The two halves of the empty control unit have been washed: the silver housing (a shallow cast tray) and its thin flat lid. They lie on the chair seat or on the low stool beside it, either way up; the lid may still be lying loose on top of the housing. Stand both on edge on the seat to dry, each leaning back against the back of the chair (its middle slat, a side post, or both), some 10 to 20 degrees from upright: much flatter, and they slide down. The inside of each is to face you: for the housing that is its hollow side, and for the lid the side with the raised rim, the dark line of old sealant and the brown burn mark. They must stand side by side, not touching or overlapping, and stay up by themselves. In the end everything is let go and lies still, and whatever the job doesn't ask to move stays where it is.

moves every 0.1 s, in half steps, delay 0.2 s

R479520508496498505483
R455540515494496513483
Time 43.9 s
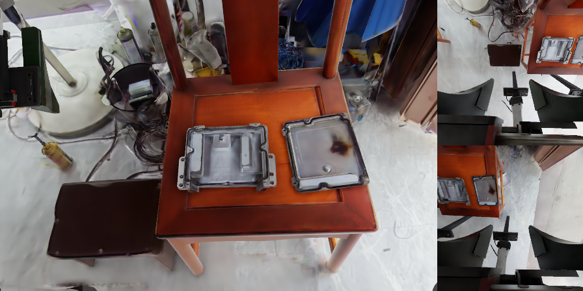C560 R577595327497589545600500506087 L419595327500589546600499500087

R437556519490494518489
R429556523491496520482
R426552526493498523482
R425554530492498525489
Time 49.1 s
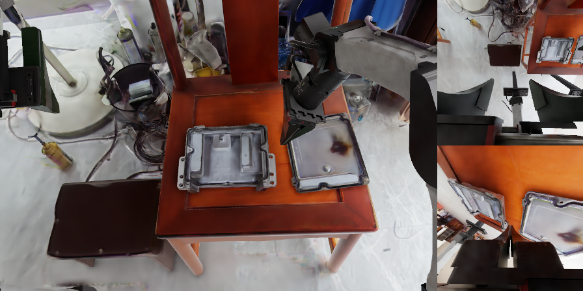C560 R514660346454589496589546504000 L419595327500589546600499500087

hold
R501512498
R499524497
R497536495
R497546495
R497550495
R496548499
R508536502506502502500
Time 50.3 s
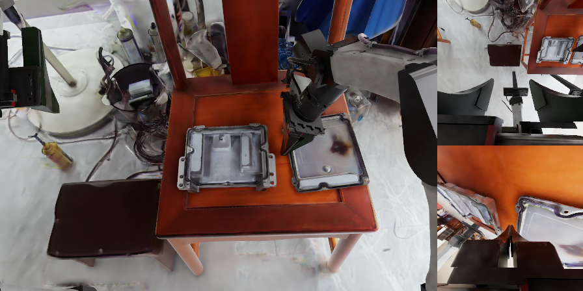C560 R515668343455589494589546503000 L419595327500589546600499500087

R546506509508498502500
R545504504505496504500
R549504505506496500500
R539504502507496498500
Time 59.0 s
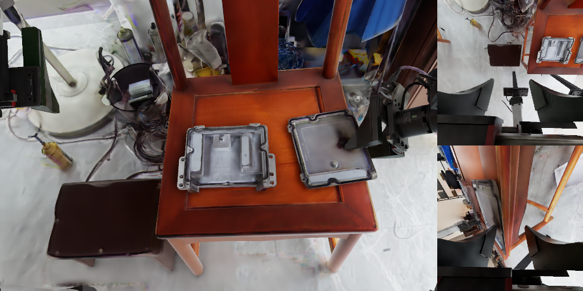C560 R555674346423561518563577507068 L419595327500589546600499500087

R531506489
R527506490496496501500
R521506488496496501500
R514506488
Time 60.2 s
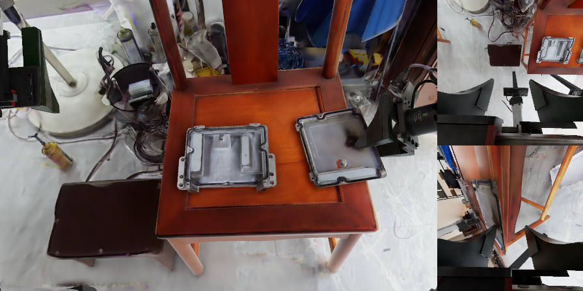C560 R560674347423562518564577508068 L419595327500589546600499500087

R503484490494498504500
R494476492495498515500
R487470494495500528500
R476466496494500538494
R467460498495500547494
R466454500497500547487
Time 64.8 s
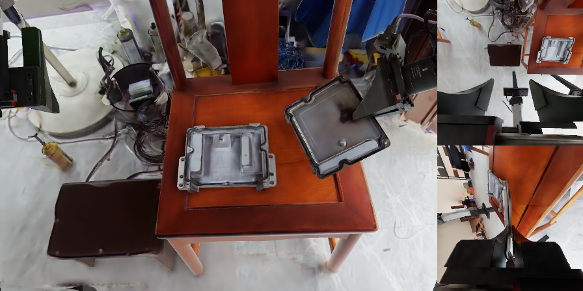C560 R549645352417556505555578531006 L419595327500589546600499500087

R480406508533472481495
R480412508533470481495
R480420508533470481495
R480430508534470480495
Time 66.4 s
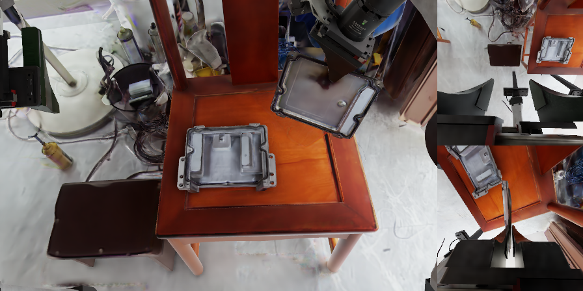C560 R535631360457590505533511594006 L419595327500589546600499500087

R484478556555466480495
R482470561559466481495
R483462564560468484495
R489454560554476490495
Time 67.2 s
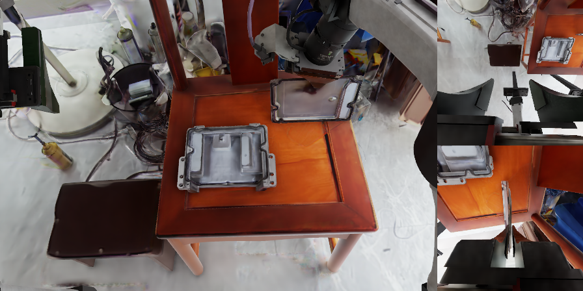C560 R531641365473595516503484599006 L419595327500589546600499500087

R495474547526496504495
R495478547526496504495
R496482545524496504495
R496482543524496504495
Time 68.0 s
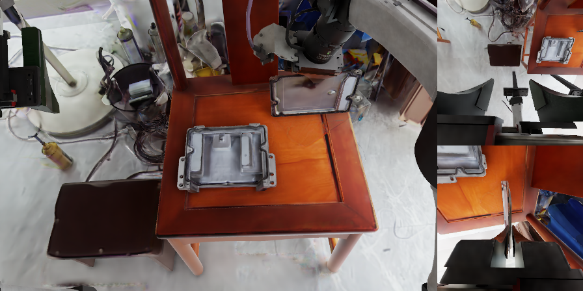C560 R531641368474594520501480598006 L419595327500589546600499500087

R496482539520498504495
R497484535517500506495
R497484528515500505495
R497484522511500504495
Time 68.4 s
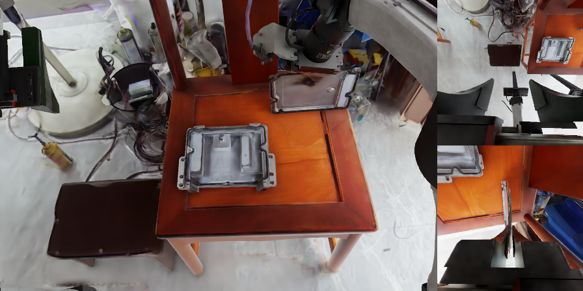C560 R531641370473594523500476597006 L419595327500589546600499500087

R498484514510500503495
R499486508506500502495
R501488504
R500488500
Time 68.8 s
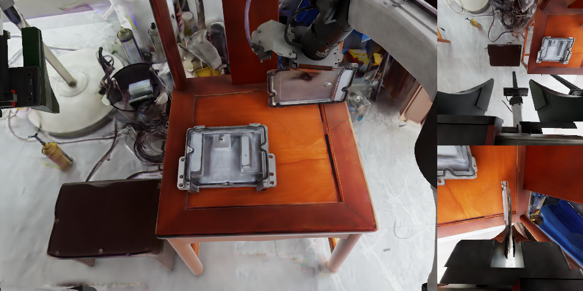C560 R530640372472592527500472596006 L419595327500589546600499500087

R501490498
R501490498
R501490498
R500490500
R500490500
R500490500
R500490500
R501490498
R500490500
R500492500
R500494500
hold
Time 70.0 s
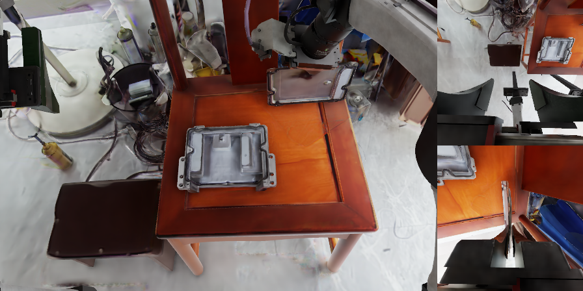C560 R530640373472592528500471596006 L419595327500589546600499500087

hold
hold
R501502496
R501502496
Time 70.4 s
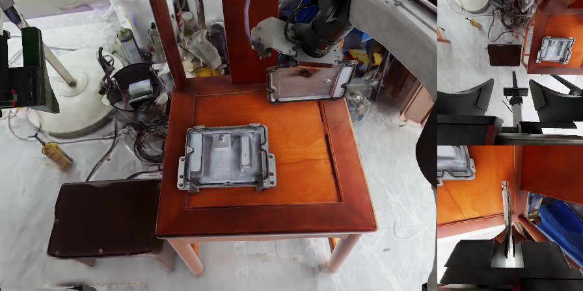C560 R530639373472592528500471596006 L419595327500589546600499500087

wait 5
R501498503
R500494506
R500492513
R500494519
R501510521
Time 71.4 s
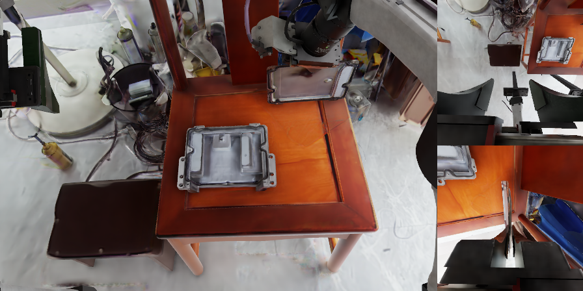C560 R530636373471591529500470595006 L419595327500589546600499500087

R503528522492502498495
R505546523490504497495
R507560523487504496495
R506566519484504497495
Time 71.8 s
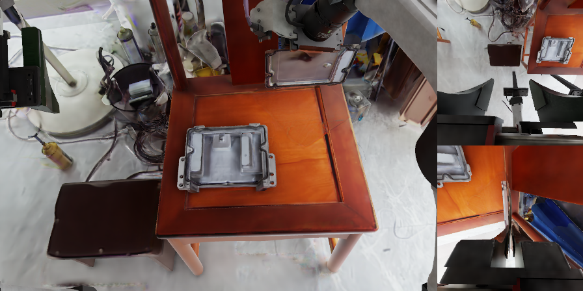C560 R529629376470589534501465594006 L419595327500589546600499500087

R506562521486502498495
R506562515488502498495
R503564509489502496495
R501568509490502497495
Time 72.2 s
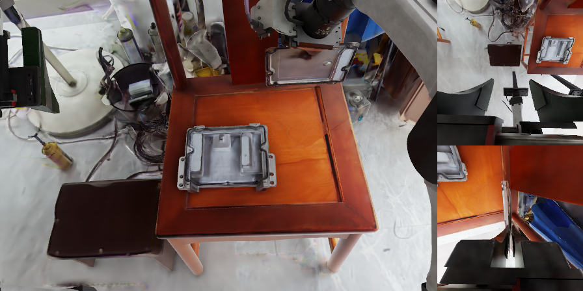C560 R530631378471590532501466594006 L419595327500589546600499500087

R502574507489502496495
R499572508490500497495
R498562512492500499495
R498556514494500500495
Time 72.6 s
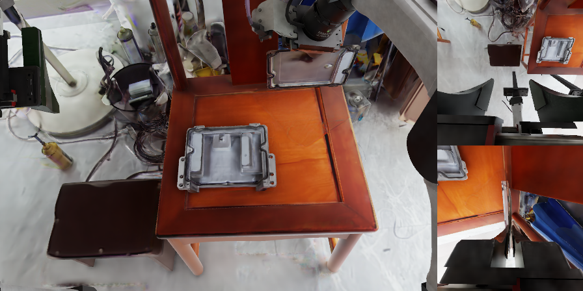C560 R530634377472591531501469595006 L419595327500589546600499500087

R499554515
R499554515
R498554514494502498495
R498550512494502498495
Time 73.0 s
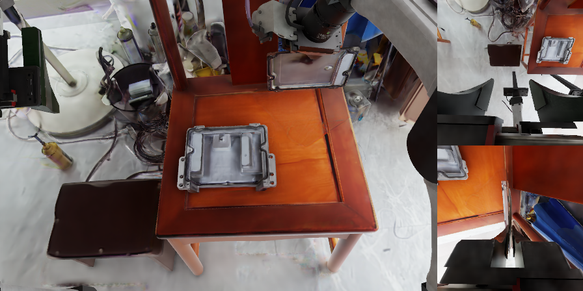C560 R530634377471591531501468595006 L419595327500589546600499500087

R499542508494500498495
R501522504
hold
hold
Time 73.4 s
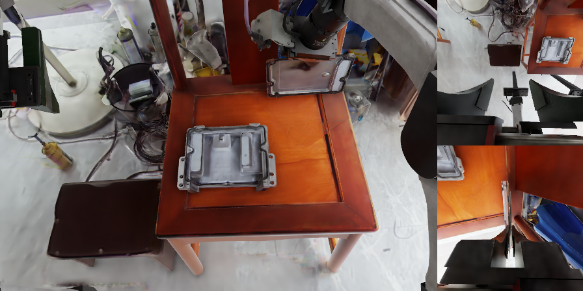C560 R530641379472592528501471596006 L419595327500589546600499500087

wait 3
R499502502
R501504504
R501508504
R499512504
R501512504
R501512503
R500512500
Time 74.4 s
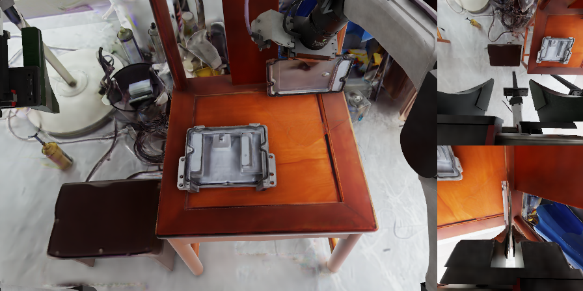C560 R530641380472592529502470595006 L419595327500589546600499500087

R501514498
R501512498
R501512498
R501512498
R501512498
R501512498
R502510501498500499514
R501508503
R501504503496500499506
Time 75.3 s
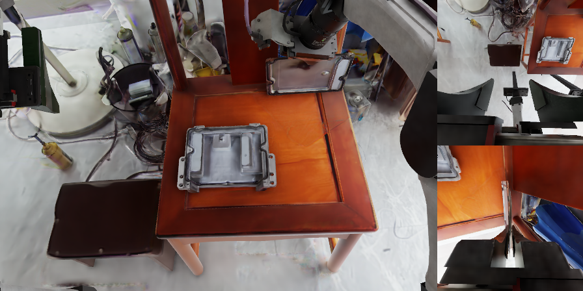C560 R530641380472591530502470595006 L419595327500589546600499500087

R502498501
R502484507502500501504
R505472510506500500505
R508464520515500501507
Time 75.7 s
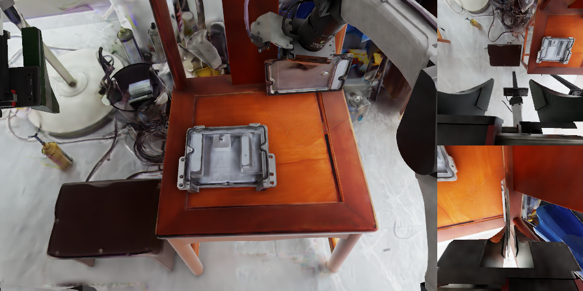C560 R530643381472592529502470595016 L419595327500589546600499500087

R507456530523500499500
R507456538530500499506
R505458535530500499500
R503448535532500500500
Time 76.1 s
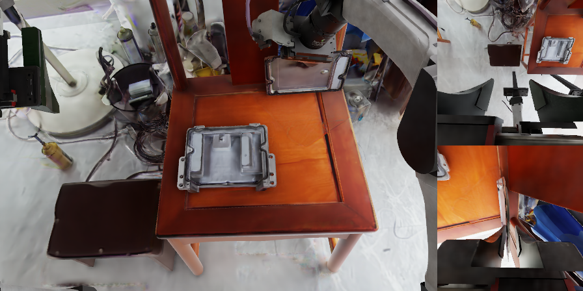C560 R531645385472590533501466594023 L419595327500589546600499500087

R503432537535500501500
R503426528531500502500
R504426527528500503500
R503428528528502503500
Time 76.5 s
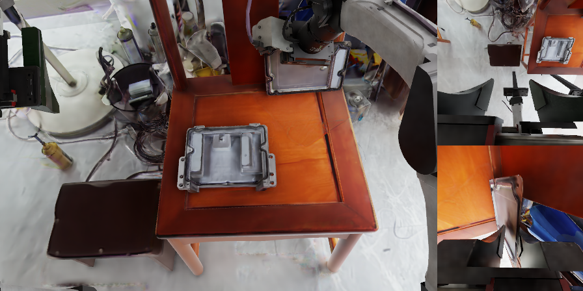C560 R531647388473588540500459591026 L419595327500589546600499500087

R503430528531502502500
R504432527531502502500
R505428523527502500516
R506426521525502502516
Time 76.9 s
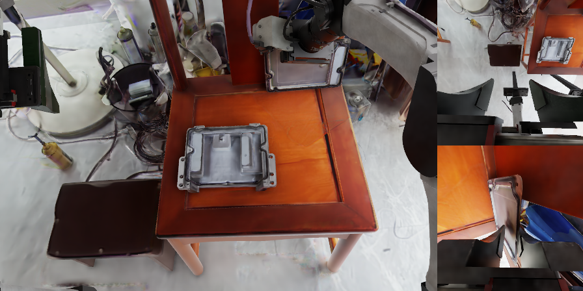C560 R531647390472586544500455589027 L419595327500589546600499500087

R506428515521502501510
R506434506516502501500
R506436502515502501500
R504436499512502502500
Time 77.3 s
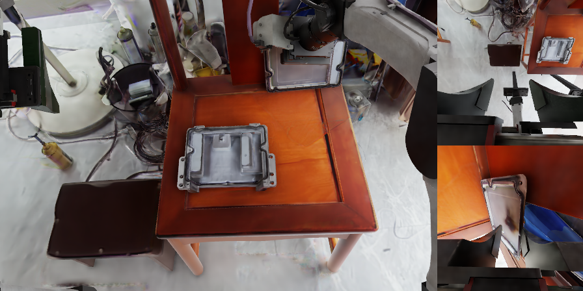C560 R531646392472583549500449586042 L419595327500589546600499500087

R504436499512502502500
R505434497512502502500
R503440497510502501500
R503458497506500502500
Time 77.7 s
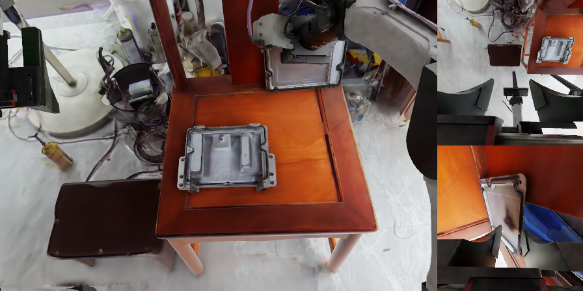C560 R531643393472581551501447585042 L419595327500589546600499500087

R501486496
R501506498
R499510497
R499508497
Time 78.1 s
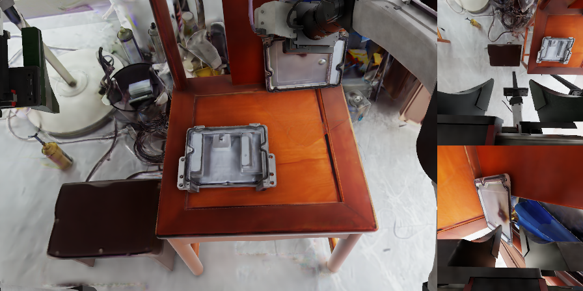C560 R532637393472579555501443582042 L419595327500589546600499500087

R497506501
R497506501
R497506503
R497512501
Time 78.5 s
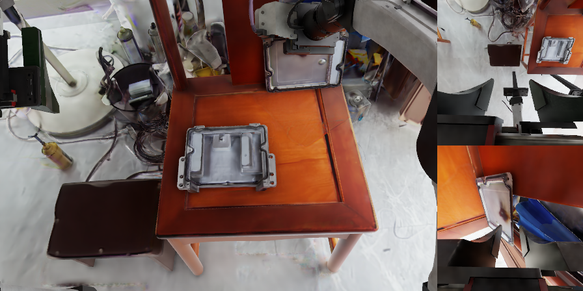C560 R532636392472579554501444583042 L419595327500589546600499500087

R499512502
R499510502
R499512502
R500512500
R500512500
R500510500
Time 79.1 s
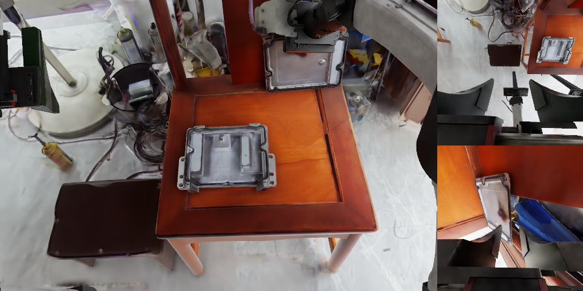C560 R532636393472579554501444583042 L419595327500589546600499500087

R500508500
R500504500
hold
hold
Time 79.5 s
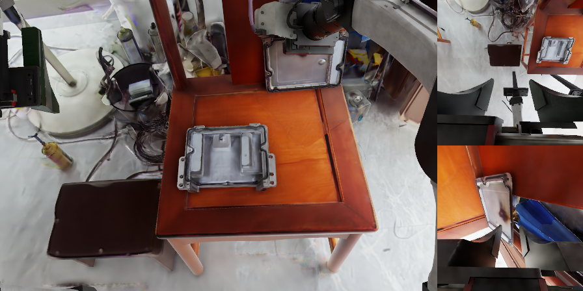C560 R532637393472580554501444583042 L419595327500589546600499500087

R493508496496500501488
R488516492489502501488
R486516485483502501490
R487514477480500502500
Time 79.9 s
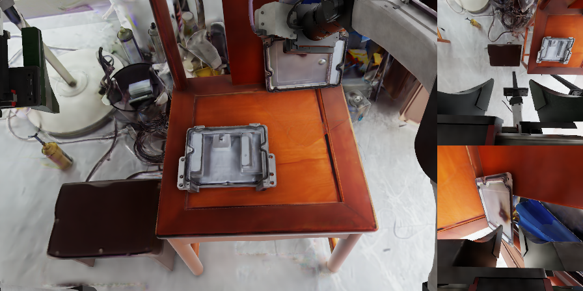C560 R532638393472580553501445584031 L419595327500589546600499500087

R492510468478502503500
R493508464476502503500
R491510463475502505495
R490512461473502504495
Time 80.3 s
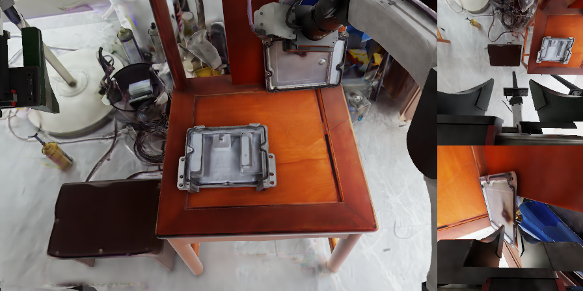C560 R532639392474584548500450587029 L419595327500589546600499500087

R489516456473502506495
R490520453471502505500
R491520457475502506500
R491520457475502505500
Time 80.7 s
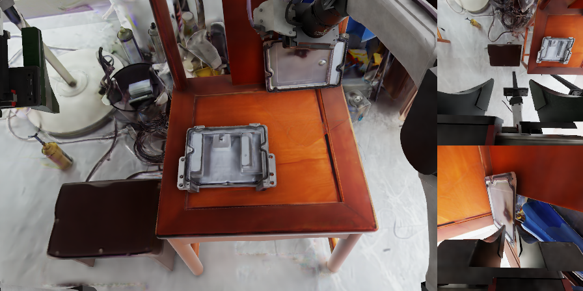C560 R532638390474587542500456590024 L419595327500589546600499500087

R488518458475502505500
R489516463477502505500
R489514469482502505500
R490512473485502506500
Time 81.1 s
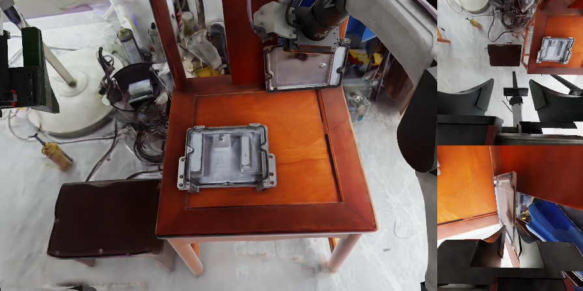C560 R532639386473590535500464593023 L419595327500589546600499500087

R488508477488502504500
R489506482490504505500
R489506484492504506500
R492506487492502504500
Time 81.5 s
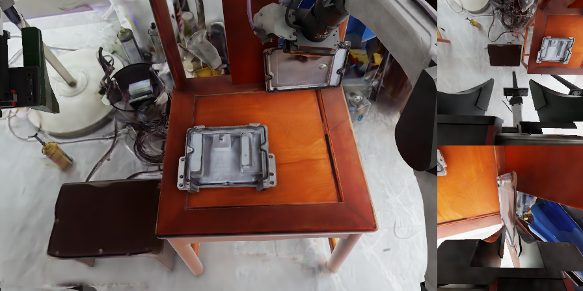C560 R532640385473591532500467594023 L419595327500589546600499500087

R495504490
R496504492
hold
hold
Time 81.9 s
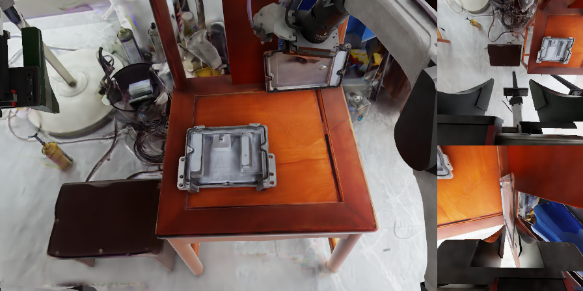C560 R531641383472591529502470595023 L419595327500589546600499500087

hold
hold
R499498502502500501477
R499498502502500501477
R499500502502500501491
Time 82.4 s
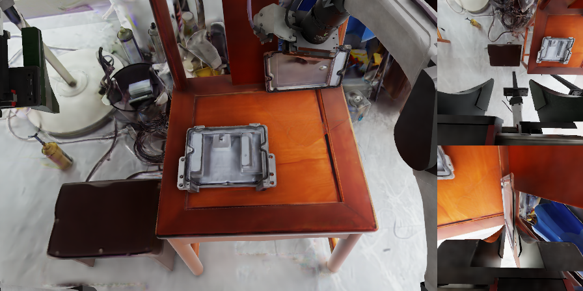C560 R531641383472591529503470595010 L419595327500589546600499500087

R500500500500500500495
R500500500500500500495
R500500500500500500495
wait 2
R501492498
R499486496
R501484492
R499482489
R501482485
R500484481
R499484477
R500484475
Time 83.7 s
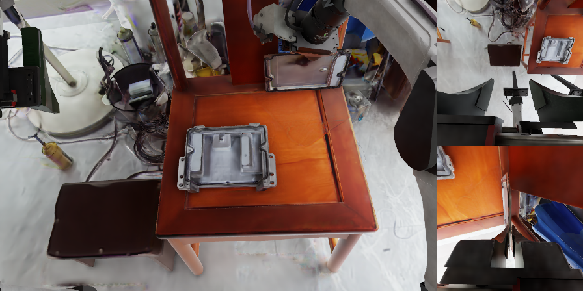C560 R531641383472591529503470595006 L419595327500589546600500500087

R499484477
R501484479
R502484482
R502484482
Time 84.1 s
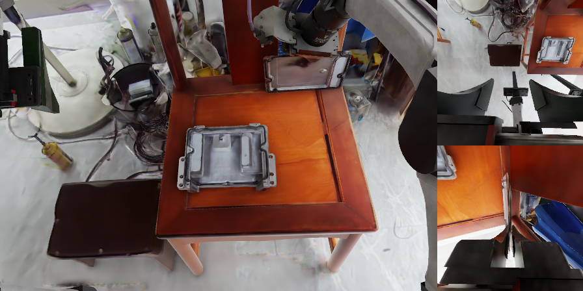C560 R531641382472591530502470595006 L419595327500589546600500500087

R502484482
R501484484
R501484490
R502484494
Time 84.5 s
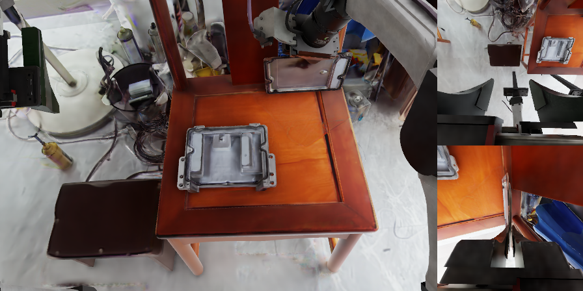C560 R531641380472591529503471596006 L419595327500589546600500500087

R503484499
R501484503
R500486506506500500495
R499486510508500501495
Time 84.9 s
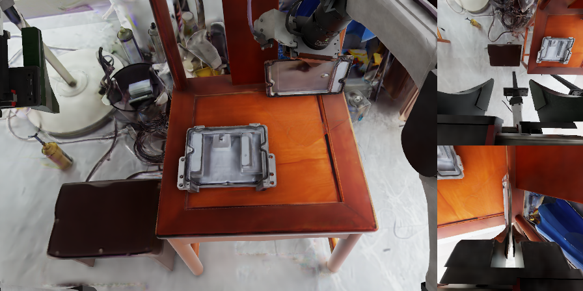C560 R531641378472592526503473596006 L419595327500589546600500500087

R499488510506500500495
R498490512506500500495
R498494514506500500495
R498494514506500500495
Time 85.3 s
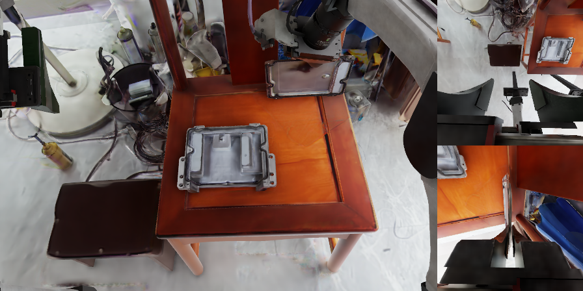C560 R531640377472592527503473596006 L419595327500589546600500500087

R498494514506500500495
R498494512506500500495
R501494511
R501496509
R500496506
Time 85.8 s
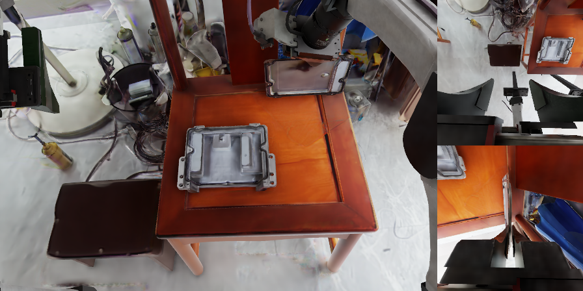C560 R531639378472592528503472596006 L419595327500589546600500500087

R501496504
hold
hold
hold
hold
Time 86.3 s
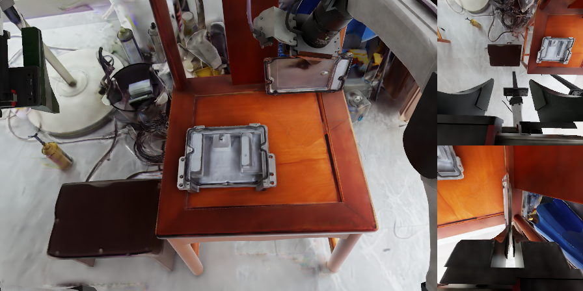C560 R531639379472591529503471596006 L419595327500589546600500500087

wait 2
R501504498
R501504498
R502506494
R504508493
R506510489
R506512487
R506512487
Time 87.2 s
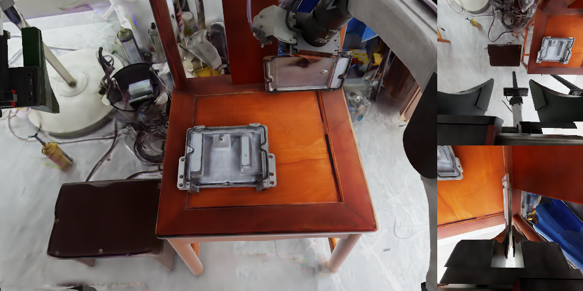C560 R531639379472591530503470595006 L419595327500589546600500500087

R505510491
R504510493
R504512495
R504510495
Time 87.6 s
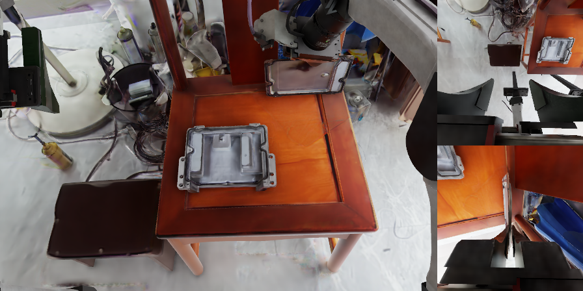C560 R531640378472591529503471596006 L419595327500589546600500500087

R504508495
R504506493
R504506493
R504506493
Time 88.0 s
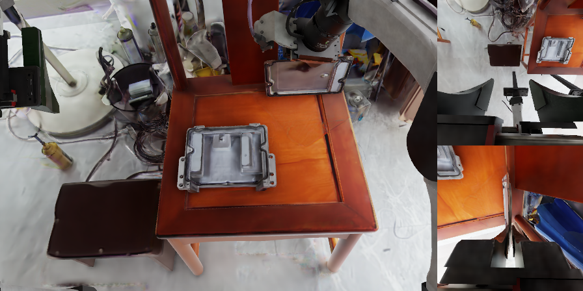C560 R531641378472591530503470595006 L419595327500589546600500500087

R504506493
R504506493
R504506495
R504506495
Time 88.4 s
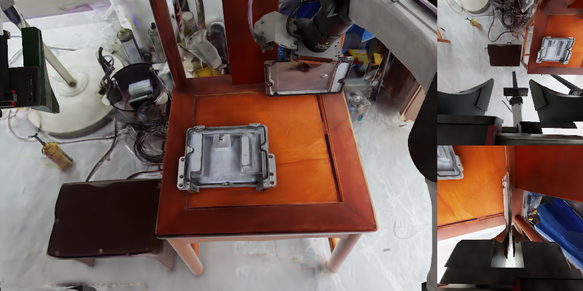C560 R531641378472591530503470595006 L419595327500589546600500500087

R503506497
R503506497
R501506496
R501506496
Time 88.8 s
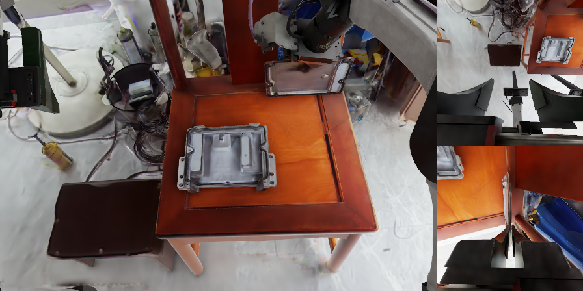C560 R531641378472591530502469595006 L419595327500589546600500500087

R501506496
R501506496
R501506496
R501506496
R501506496
R501506496
R501506496
R501506496
R501504498
R501504498
R501504498
R501504498
R500504500498500499514
R501502504
R499500508498500499507
R498498512
R498498520502500501504
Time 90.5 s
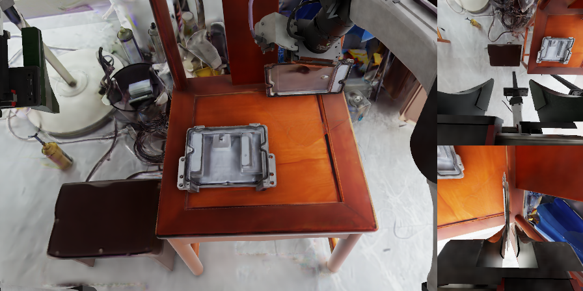C560 R532641377472591529502470595017 L419595327500589546600500500087

R496506526504498499505
R496514532506498500506
R496518543509498499500
R496514551515500499505
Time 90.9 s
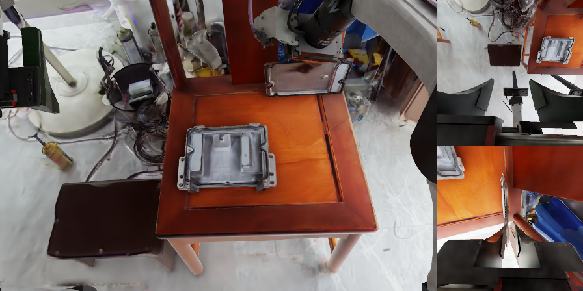C560 R531638378471591531502468595020 L419595327500589546600500500087

R497510560519500500500
R497508562523500501505
R497510560523500501500
R498514552519500500500
